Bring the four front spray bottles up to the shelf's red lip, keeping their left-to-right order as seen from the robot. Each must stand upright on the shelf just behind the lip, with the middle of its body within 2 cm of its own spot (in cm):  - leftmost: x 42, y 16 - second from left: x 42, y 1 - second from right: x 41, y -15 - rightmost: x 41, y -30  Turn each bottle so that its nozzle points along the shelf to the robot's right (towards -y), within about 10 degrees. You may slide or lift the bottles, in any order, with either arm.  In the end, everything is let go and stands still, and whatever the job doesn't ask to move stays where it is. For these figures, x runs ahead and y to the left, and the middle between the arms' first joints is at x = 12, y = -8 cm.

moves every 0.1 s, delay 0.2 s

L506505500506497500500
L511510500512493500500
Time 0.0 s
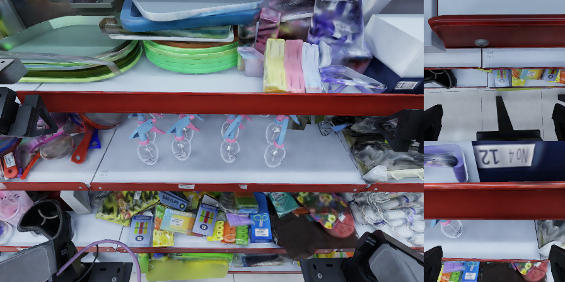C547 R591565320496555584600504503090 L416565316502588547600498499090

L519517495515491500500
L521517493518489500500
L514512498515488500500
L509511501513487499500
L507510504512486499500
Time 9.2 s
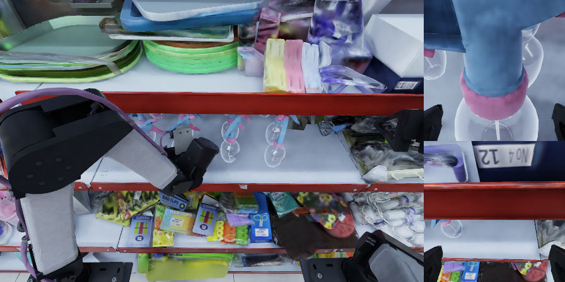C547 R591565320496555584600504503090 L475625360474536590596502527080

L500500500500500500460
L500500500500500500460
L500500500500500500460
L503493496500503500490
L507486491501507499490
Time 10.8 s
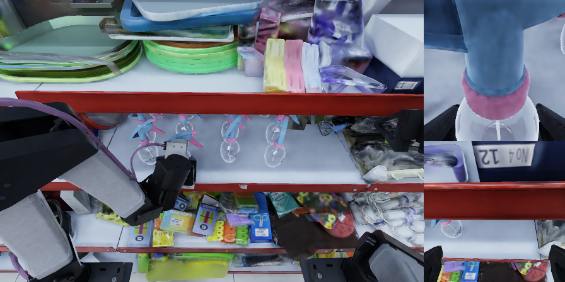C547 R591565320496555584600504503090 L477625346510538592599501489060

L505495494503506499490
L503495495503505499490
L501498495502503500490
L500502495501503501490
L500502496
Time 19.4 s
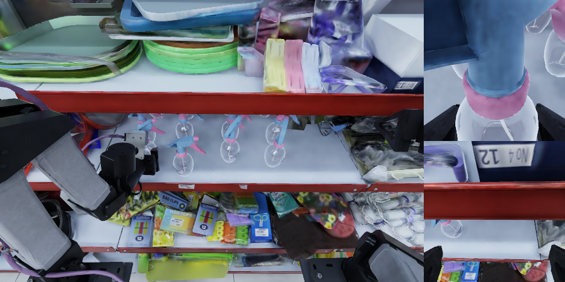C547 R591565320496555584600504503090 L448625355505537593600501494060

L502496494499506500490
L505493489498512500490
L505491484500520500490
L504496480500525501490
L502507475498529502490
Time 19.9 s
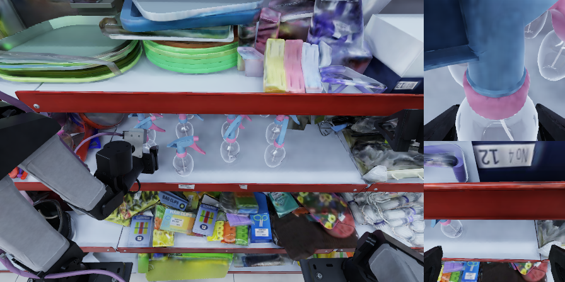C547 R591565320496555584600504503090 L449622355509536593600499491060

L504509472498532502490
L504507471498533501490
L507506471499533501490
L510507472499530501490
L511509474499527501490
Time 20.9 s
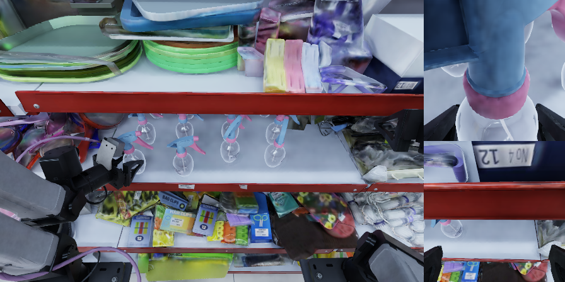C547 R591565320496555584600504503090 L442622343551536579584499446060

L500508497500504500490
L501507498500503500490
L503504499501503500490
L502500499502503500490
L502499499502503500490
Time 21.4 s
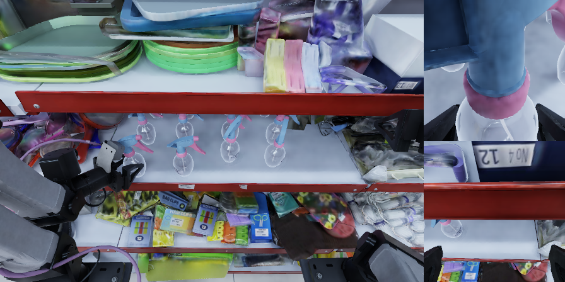C547 R591565320496555584600504503090 L442624342553537576583497444060

L503499499502503500490
L503500499501503500490
L503500499501503500490
L502500499
L502500499
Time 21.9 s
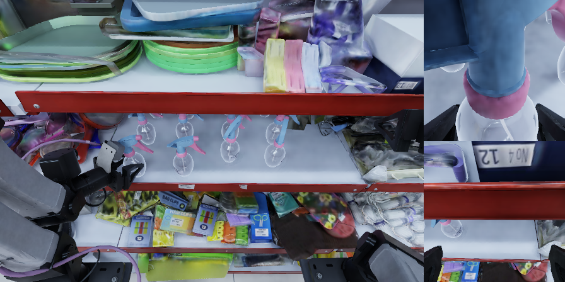C547 R591565320496555584600504503090 L442624342553536576582498443060

hold
hold
hold
hold
R495509502504496499500 L500500500500500500531
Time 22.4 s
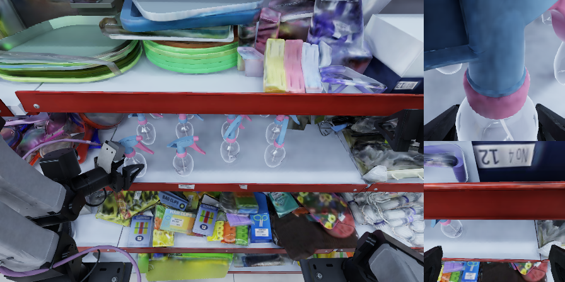C547 R591565320496555584600504503090 L442624342555536575581498442060

R490518504509492497500 L500501500500500500531
R484530504511489498500 L498502492498501500526
R482532505512487497500 L496504484496502499500
R482531506512487497500 L495505477494503498500
R487518506510489497500 L499507477494503498500
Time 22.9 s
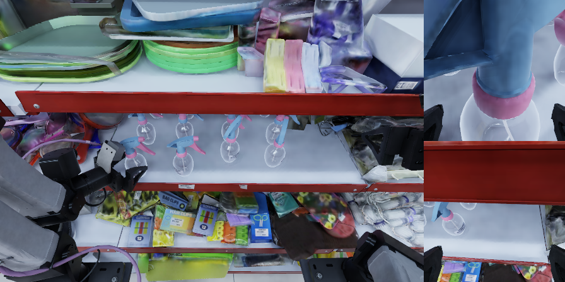C547 R588574320491551585600504508090 L442624342555535576581499441089

R487517508511488497500 L498509468491504497500
R485520511511487497500 L495507461490503496500
R484525510510487498500 L494504461491503496500
R482524514510485497500 L502505463489504496500
R484520519512484497500 L509509465486504495500
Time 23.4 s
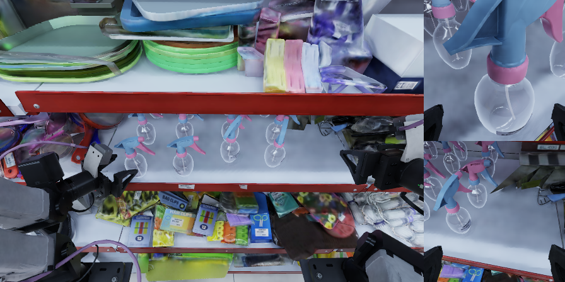C547 R584586321483545588598503518090 L437621337555535576581500442089

R480521524512482497500 L511504471488503495500
R480521527512481498500 L510496478491502497500
R481516528511482498500 L509494483492501497500
R482514529511483498500 L509493485493500498500
R480512528512483498500 L509494485494500498500
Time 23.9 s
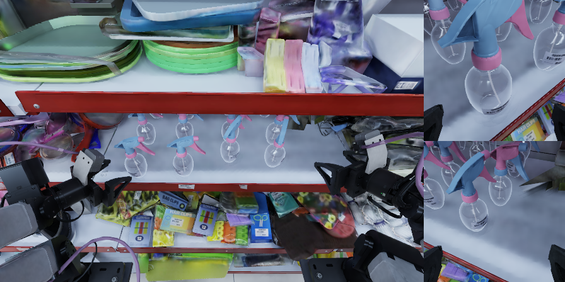C547 R576601327464540584592501539090 L436617329556536575580500440089

R480510527512484498500 L508496486494499498500
R485503522512487498500 L507499489493499498500
R488498519512490498500 L505502492493499498500
R489496515512491498500 L503504494493498498500
R488500511509491499500 L501505496494498498500
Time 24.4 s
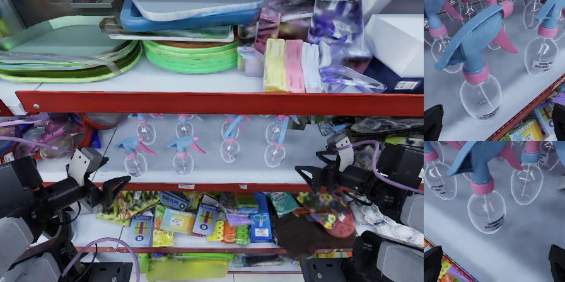C547 R568614336446540574582505557090 L439611325556535575579504439089

R489503508506492500500 L500503497495498498500
R490502505505493500500 L500503497495498498500
R491500504505493500500 L500503497495498498500
R491500504505494499500 L501502498495498499500
R492500503504494500500 L500501498496498499500
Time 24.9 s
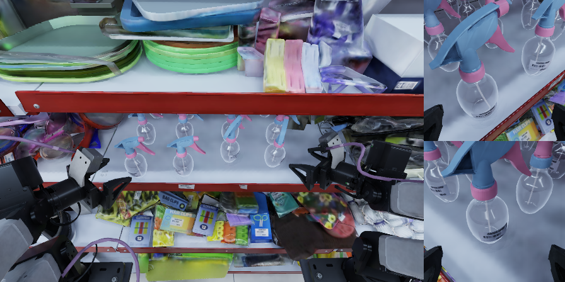C547 R566617340441537571578503563090 L439611325556536575579503439089

R493500503503494500500 L500501498496498499500
R494500503502495500500 L500502498496498499500
R495497503503496500500 L499503498496498499500
R495494503504496500500 L500502499497498499500
R496493503504497500500 L500502499497499499500
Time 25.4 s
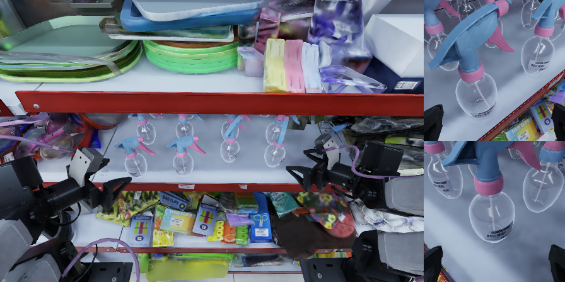C547 R564620340438538568575504566090 L439611325556537575580502440089

R496494503504497500500
R496494502503497500500
R496495502503497500500
R497495502502498500500
R498496502
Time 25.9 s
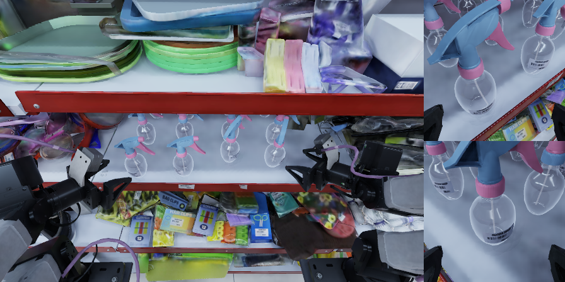C547 R563619340437537568574503567090 L439611324555538574580499441089

R499498501
hold
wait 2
R496498508502500499500
R492496516504500499500
R486501524503500499500
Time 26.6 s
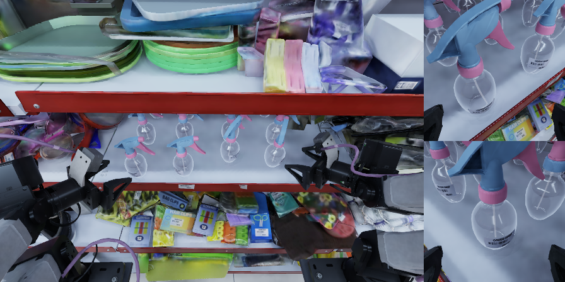C547 R562618341435535568573502569090 L439611324555539574580499441089

R486505526
R491505522502503500500
R495504519502505500500
R497504517502505500500
R495506515501504500500
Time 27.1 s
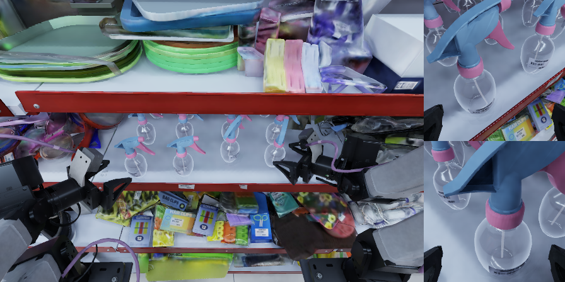C547 R555620346431535564568501573090 L439611324555539574580499441089

R497506513500504500500
R498505511500504500500
R499505510500504500500
R499506509499504500500
R501506507498504500500
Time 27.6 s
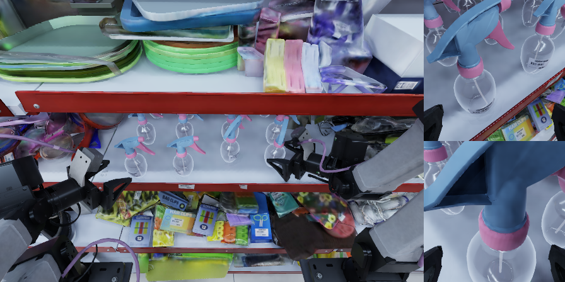C547 R552622350431534564568500573090 L439611324555539574580499441089

R501506506498504500500
R501507505498504500500
R501507504498504500500
R503505503498504500500
R504502503499504500500
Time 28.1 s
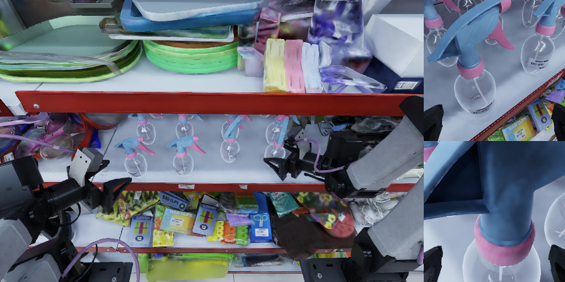C547 R550624352431534564568500573090 L439611324555539574580499441089

R504502503499504500500
R504503503499503500500
R504503502498503500500
R504503502498503500500
R503502501
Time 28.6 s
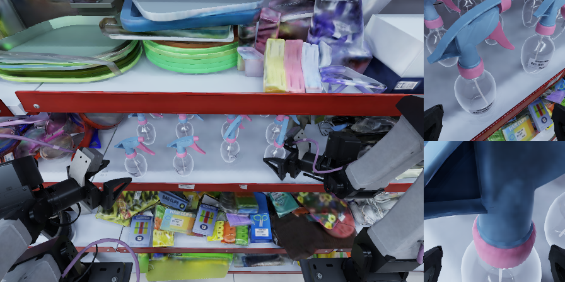C547 R550624352432534565569500572090 L439611324555539574580499441089

R502502500
R501502500
hold
hold
hold
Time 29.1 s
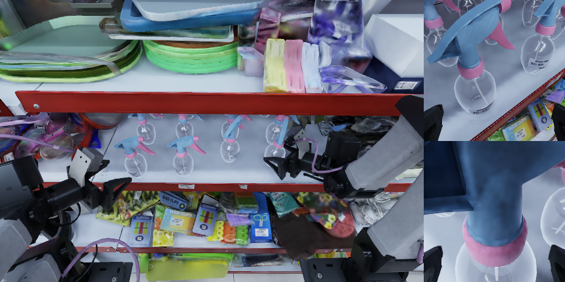C547 R550625353434535566571501571090 L439611324555539574580499441089

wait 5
R500500499500499500460
R500500499500500500460
R500500499500500500460
R500500499500499500460
R500500499500500500460
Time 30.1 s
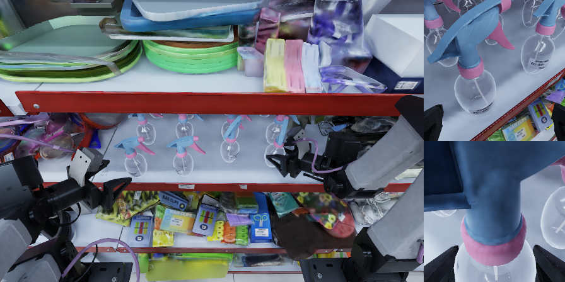C547 R550625353434535566571501570061 L439611324555538574580499441089

R500500499500499500460
R504495500500507500490
R510489501500515500490
R513486500501522500490
R514483502503526501490
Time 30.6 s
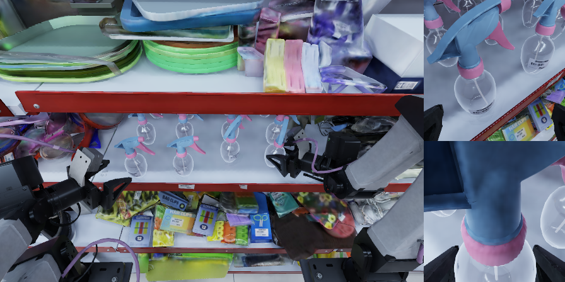C547 R551625353435536567572501569061 L439611324555538574580499441089

R514487502504529501490
R516489502504531501490
R517489501505533501490
R519488501505534501490
R521490499505535501490
